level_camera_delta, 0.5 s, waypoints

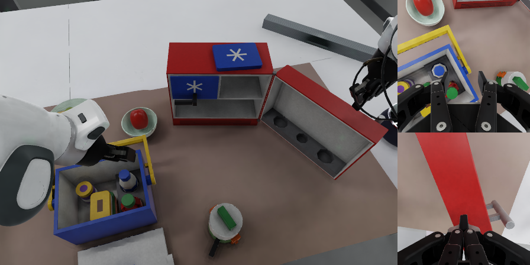R 415 510 424, 0 100 -4, 92 2 40, 0. L -187 566 301, 30 90 31, 94 -24 -22, 51. Camera 834, 0 83 55, 100 0 0

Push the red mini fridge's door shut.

R548516545500497498499 L451479554499499502499
